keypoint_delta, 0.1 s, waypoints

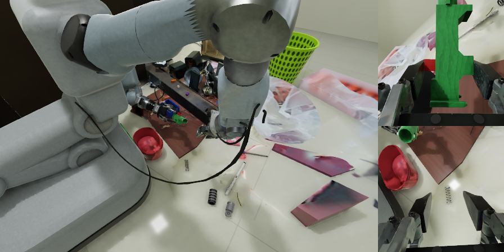R 57 636 521, -29 86 43, 95 30 3, 45. L -67 734 742, 90 16 -40, -40 63 -66, 57. Camera 893, 0 74 68, 100 0 0

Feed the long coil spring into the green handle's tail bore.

R495526456519500525531489524 L500499499516476528484526474
